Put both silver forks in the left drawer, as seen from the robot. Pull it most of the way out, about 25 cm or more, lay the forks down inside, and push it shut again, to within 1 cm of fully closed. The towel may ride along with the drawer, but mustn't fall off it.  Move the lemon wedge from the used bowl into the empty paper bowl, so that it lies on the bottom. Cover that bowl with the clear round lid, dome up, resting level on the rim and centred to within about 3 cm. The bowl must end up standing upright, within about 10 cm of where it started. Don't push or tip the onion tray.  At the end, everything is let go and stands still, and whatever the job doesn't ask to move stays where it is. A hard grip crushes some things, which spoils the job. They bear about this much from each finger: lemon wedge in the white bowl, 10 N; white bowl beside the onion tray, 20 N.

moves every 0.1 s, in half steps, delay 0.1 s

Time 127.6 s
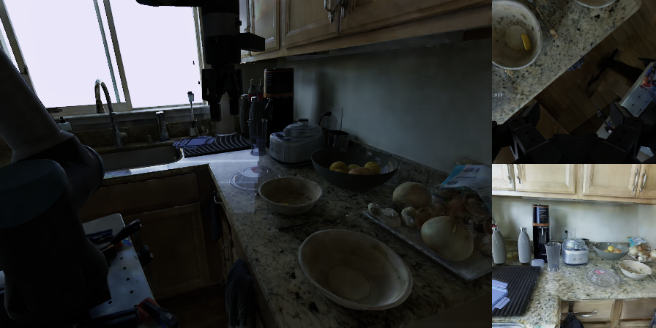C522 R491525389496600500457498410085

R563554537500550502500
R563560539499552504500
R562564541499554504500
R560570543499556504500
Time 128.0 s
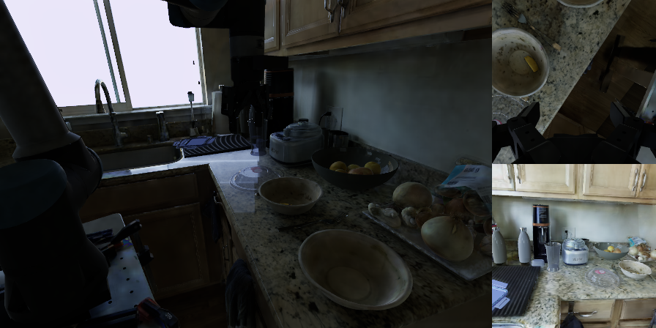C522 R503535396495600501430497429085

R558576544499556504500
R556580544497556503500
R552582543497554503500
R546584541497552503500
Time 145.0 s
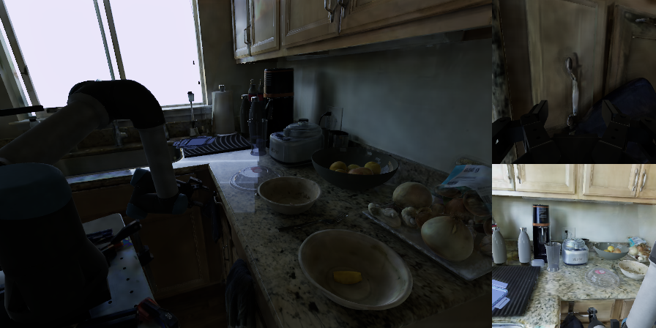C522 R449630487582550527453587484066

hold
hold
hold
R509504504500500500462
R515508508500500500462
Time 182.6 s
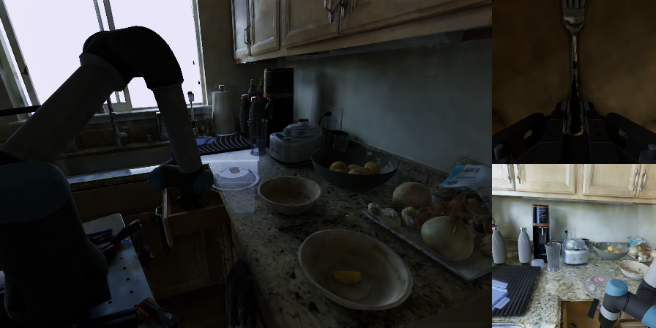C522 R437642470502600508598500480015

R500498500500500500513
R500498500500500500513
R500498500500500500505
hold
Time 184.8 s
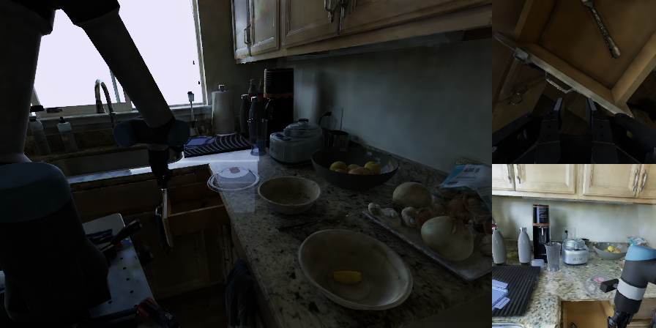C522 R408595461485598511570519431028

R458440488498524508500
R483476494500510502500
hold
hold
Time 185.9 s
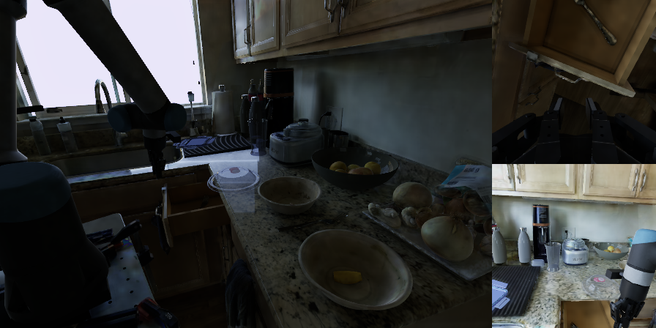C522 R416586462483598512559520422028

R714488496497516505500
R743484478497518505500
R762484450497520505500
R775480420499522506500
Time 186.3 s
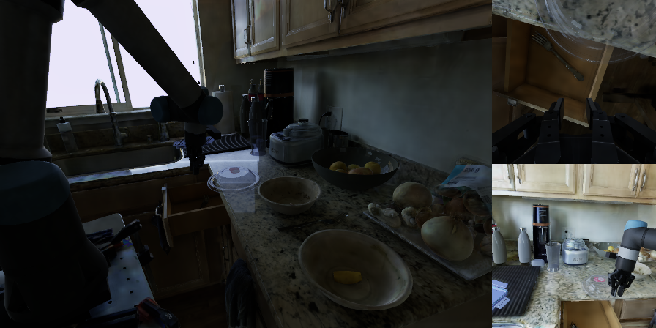C522 R458583458481597512550520416028

R775478387500522508500
R765474358502522509500
R746474331504522509500
R722472313506522508500
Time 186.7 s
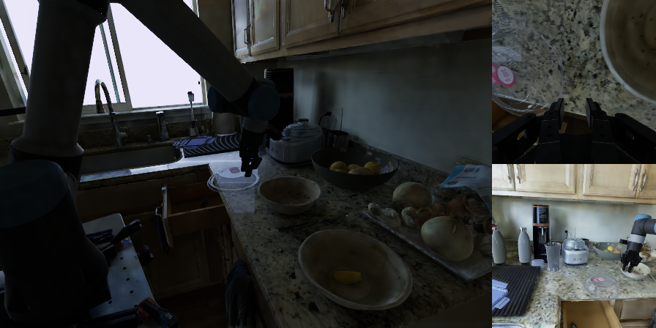C522 R507579434478596516536523410028

R693474305508520508500
R660474305509518506500
R628478320507516506500
R596480344505514503500
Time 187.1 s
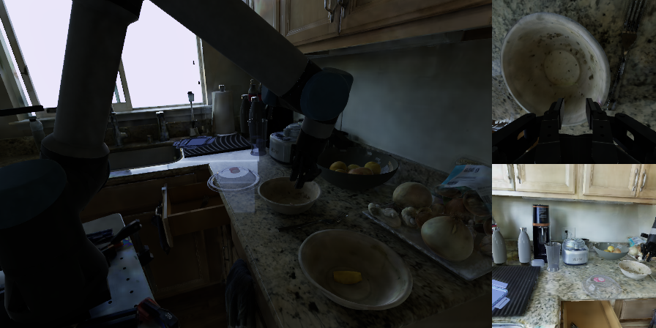C522 R538574399476594523524529407028

R565486380505510503500
R538492425504506501500
R516498467
R506502491
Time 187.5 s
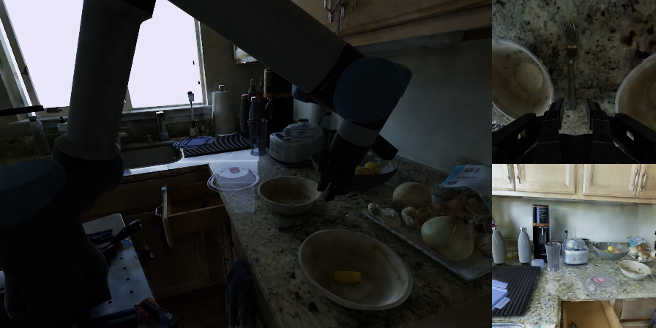C522 R547571383477594527520531407028

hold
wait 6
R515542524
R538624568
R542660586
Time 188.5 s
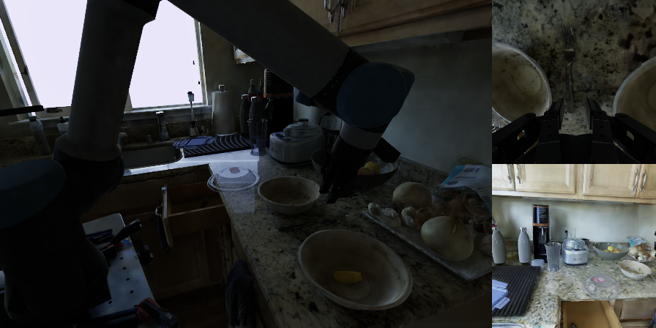C522 R550580387477594527519531407028

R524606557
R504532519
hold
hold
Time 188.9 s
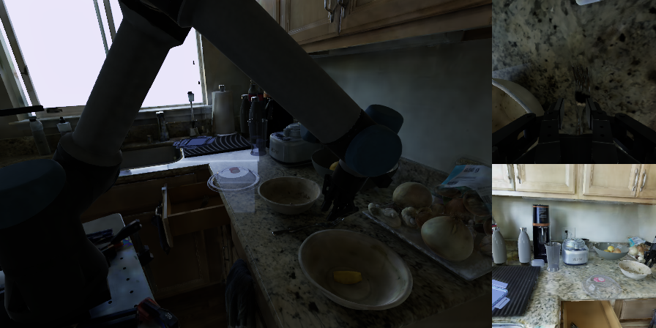C522 R553593394477593527519531407028

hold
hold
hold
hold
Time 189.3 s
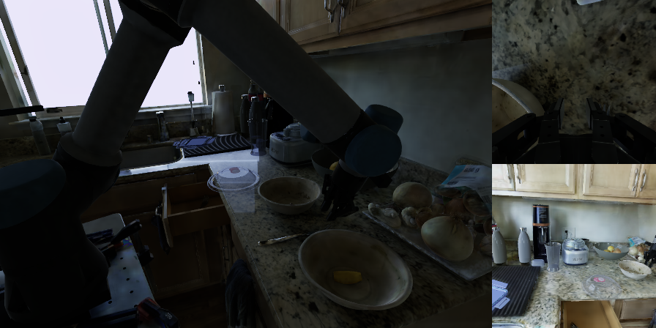C522 R553593394477593527519531407028

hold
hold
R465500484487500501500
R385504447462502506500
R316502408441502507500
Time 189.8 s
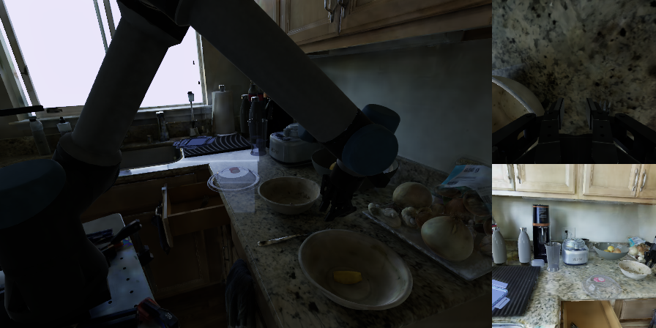C522 R545594391475595519519524405028

R330498411446502504500
R413494451471500500500
R478496487492500498500
hold
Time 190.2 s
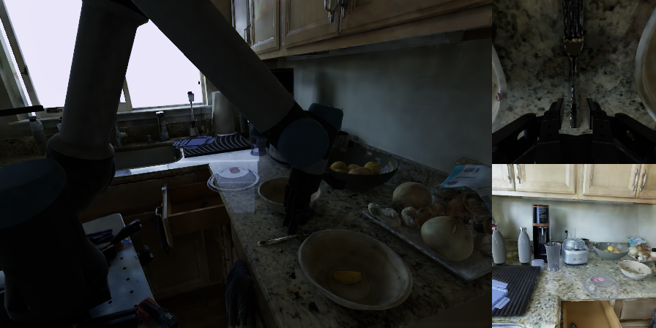C522 R524593380474596496518501402028

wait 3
R502506499
R502510499
R500514500
R498514500
R498514500500498502500
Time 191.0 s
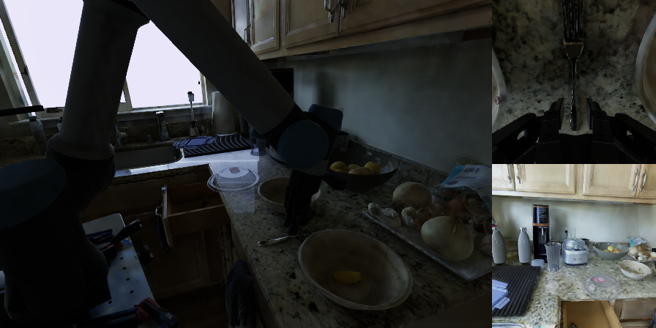C522 R524595380474597496518501402028

R498514500
R498514500
R498512500
R496512499
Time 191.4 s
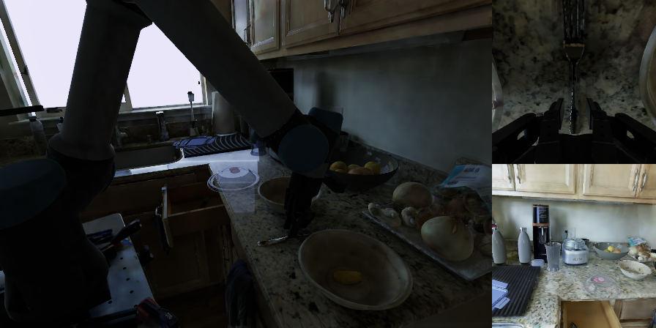C522 R524596380474597496519501402028

R496512499
R496512499
R496512499500498500500
R496510499
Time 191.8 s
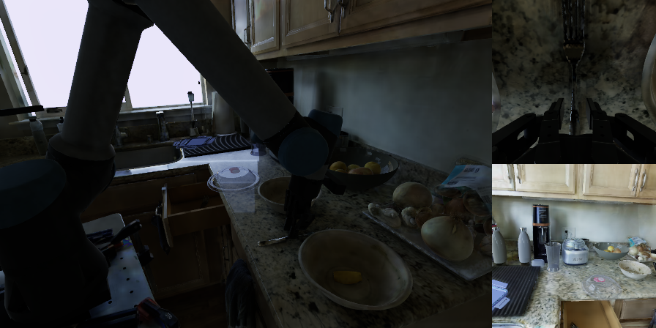C522 R524597380474597496519501402028

R496510499
R498510500
R498512500
R496512499
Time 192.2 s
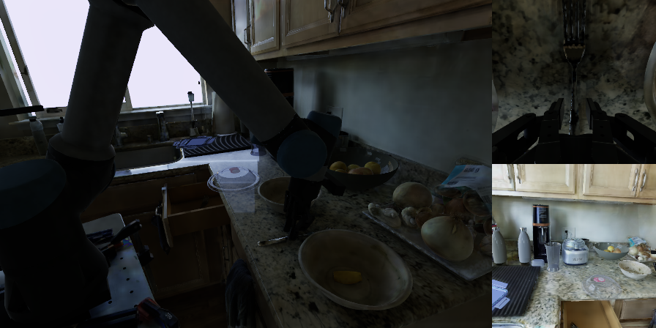C522 R524598380475597496519501402028

R498510500
R496510499
R498510500
R498508500
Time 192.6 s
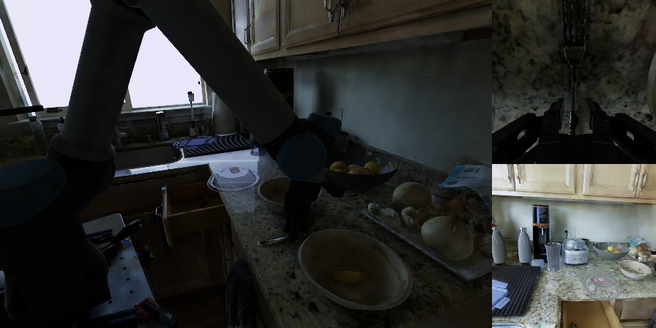C522 R524599380475597496519501402028

R498506500
R498504500
R498504500
hold
hold
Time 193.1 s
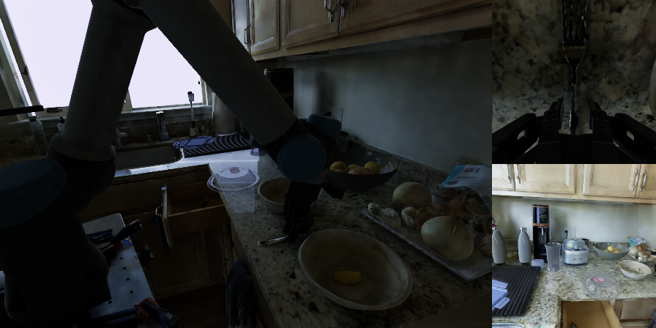C522 R524600380474597496519501402028

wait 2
R500500500500498500472
R500500500500498500472
R500500500500500500474
R500500500500500500489
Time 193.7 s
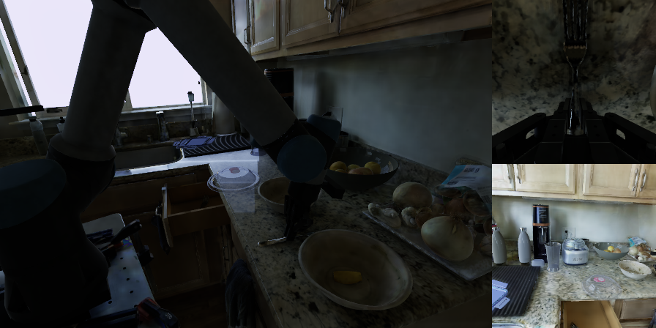C522 R524600380474597495520501402010

R500498500500500500490
R500498500500500500490
R500496500500500500490
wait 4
R486462515
R470424530
R457398543
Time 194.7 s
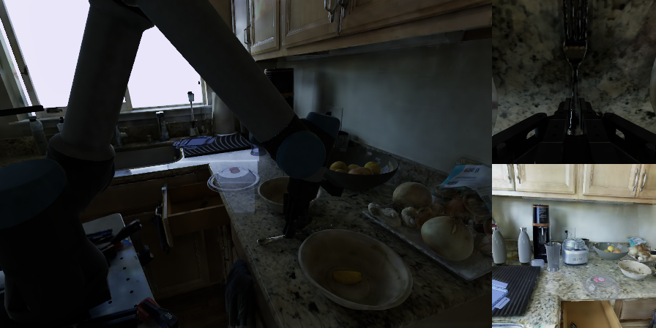C522 R521594382474596495521501402010

R455402545
R452404546
R452404548
R470438532
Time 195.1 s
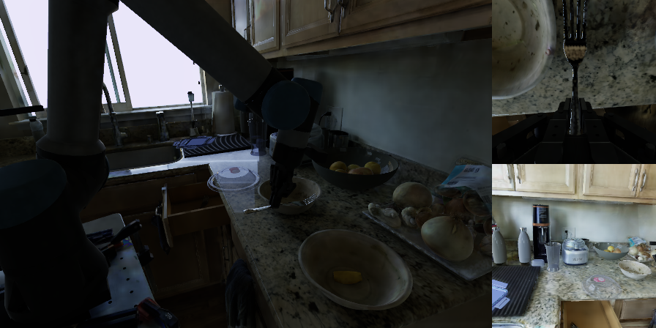C522 R513576391474596495521501402010

R489474514
hold
hold
R498502510500498500490
R490504535500490500490
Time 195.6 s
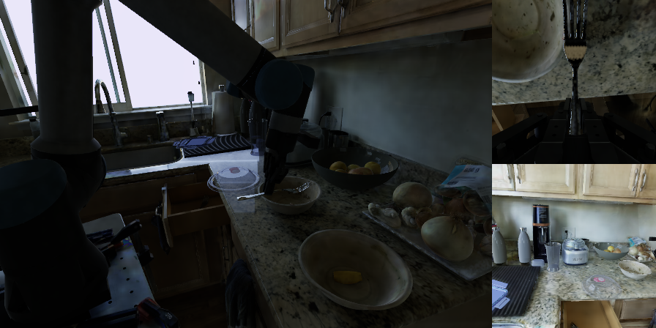C522 R511572393474597495521501402010

R475510574500478500490
R457514613500464500490
R436520645498452500490
R412524668498444500490
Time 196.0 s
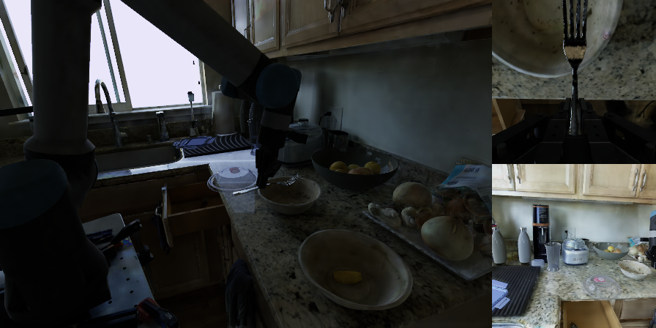C522 R504574411476597490540501408010

R384528683500438500490
R358532687500434500490
R335534681500432500490
R316536667498434500490
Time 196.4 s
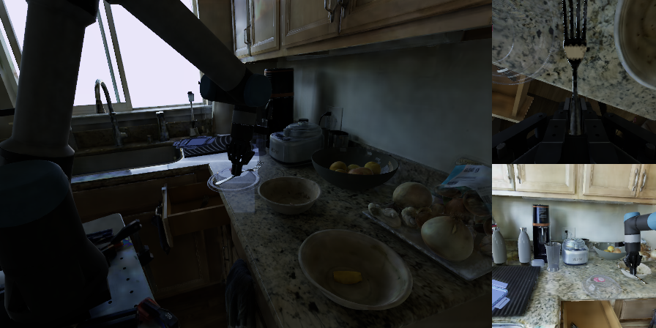C522 R480579444482597481573500432010

R306536646500436502490
R303536625500440502490
R315534599500446500490
R335530573500456500490
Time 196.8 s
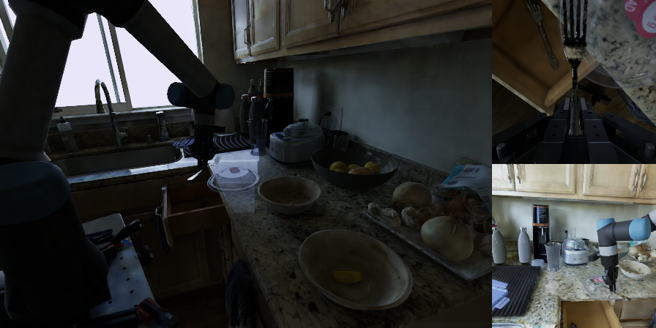C522 R444585469490597476593501464010

R372524548498466500490
R420516527498478500490
R465510510500490500490
R492506500
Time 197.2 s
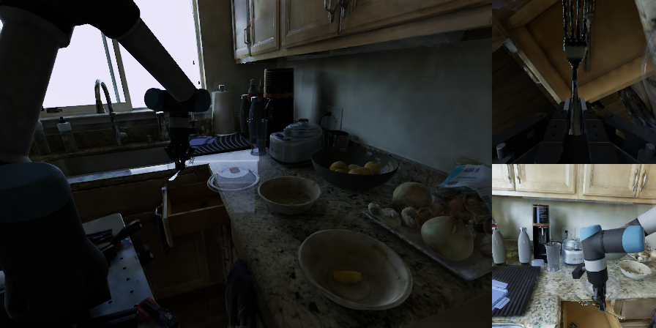C522 R427588475495597474598500480010

R500504500
hold
hold
R500504498
R500504498
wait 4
R501530504
R505608513
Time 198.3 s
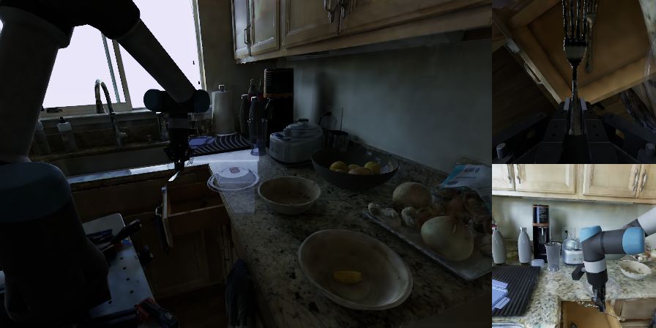C522 R427589475494597475598501480010

R507700516
R501758504
R495750487
R492680480
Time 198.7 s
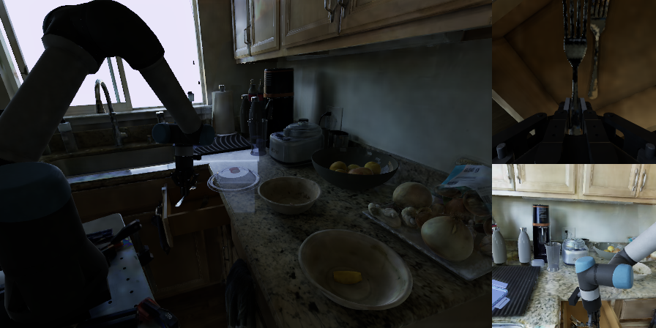C522 R428630477494597475598501480010

R495584487
R497520497
hold
hold
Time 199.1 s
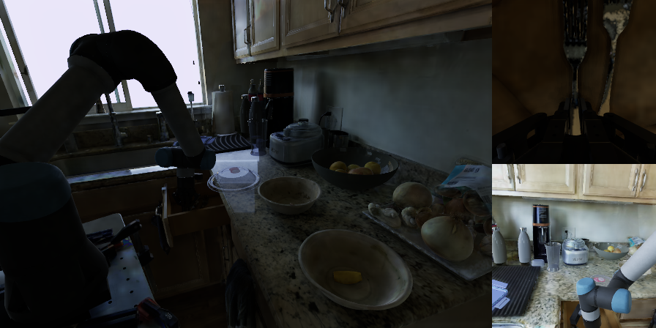C522 R427641475494597475598501480010

hold
R500498500500500500518
R500498500500500500518
R500498502500500500518
R500498502500500500508
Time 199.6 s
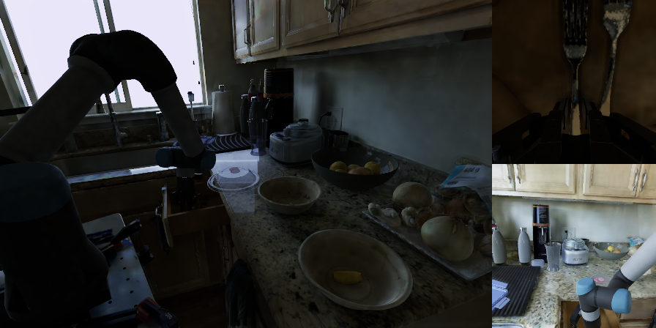C522 R427641475494596474598501480028

hold
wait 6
R502450500500494490500
R502402500500488482500
R504366501502480472500
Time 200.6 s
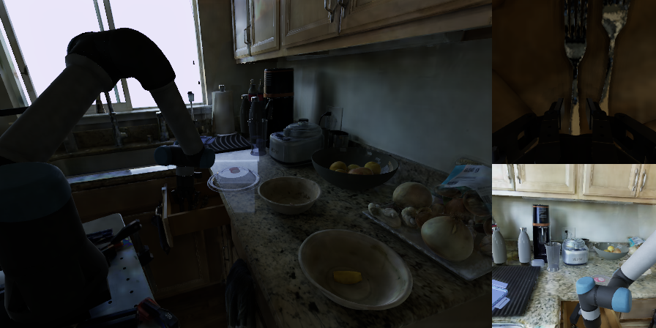C522 R427633475500597474598495483028

R504368501501478467500
R502368500502476464500
R502368500502476464500
R500416498501484478500
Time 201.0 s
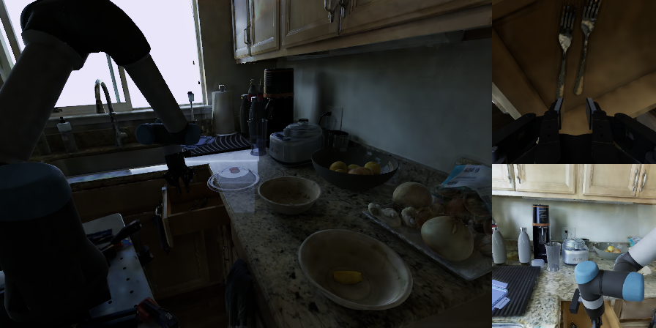C522 R428608475524594478597474497028

R500466498500492490500
hold
hold
hold
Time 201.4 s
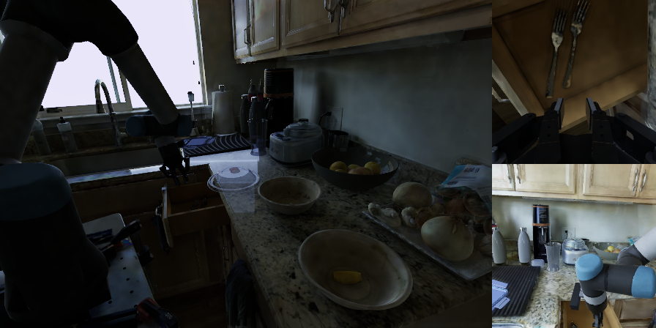C522 R428604475529593479595470500028

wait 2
R494506499499498498500
R476514498499492487500
R449524497500486473500
R423532495505478462500
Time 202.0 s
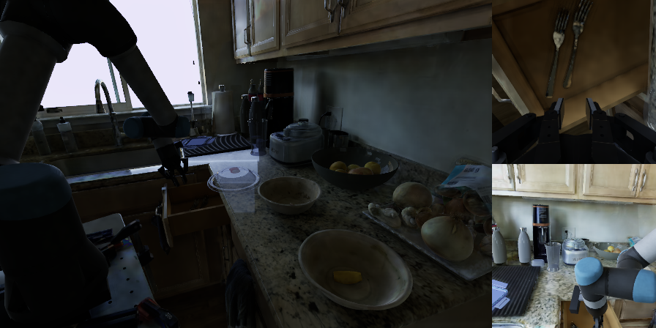C522 R424605475537591480593463505028

R404534490509472453500
R388528486514466448500
R379518480519466445500
R376508475524464448500
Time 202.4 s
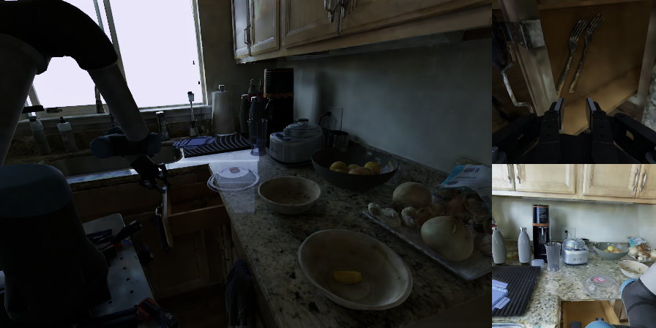C522 R404610473566575497574435517028

R382500471527466453500
R394496469526470461500
R416494472521478472500
R445494481514484483500
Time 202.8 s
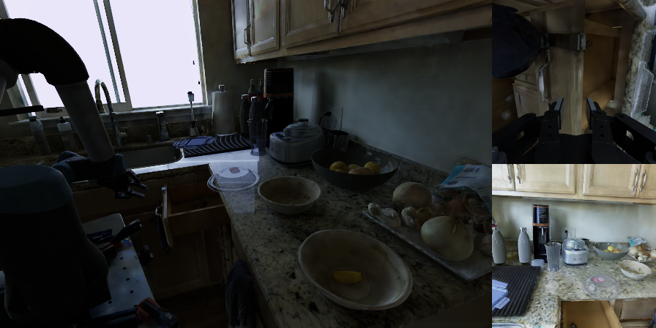C522 R384610468582554522551416517028

R476498490508492494500
R495502497
R502504499
hold
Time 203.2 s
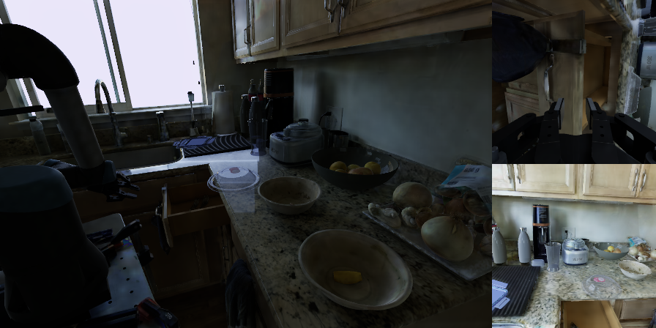C522 R381609466582550527548414516028

hold
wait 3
R507530506
R525596516
R543654516
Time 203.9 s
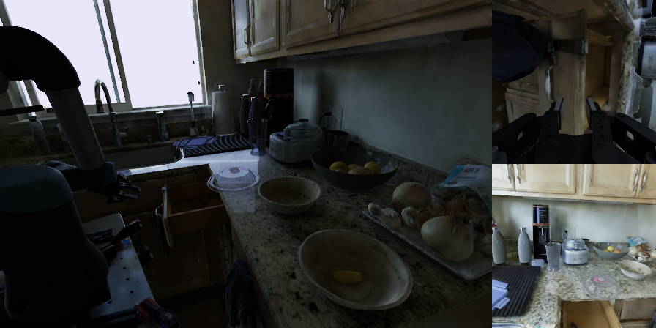C522 R383615467582550527548414516028

R543644508
R524576502
R506518501
R499498504
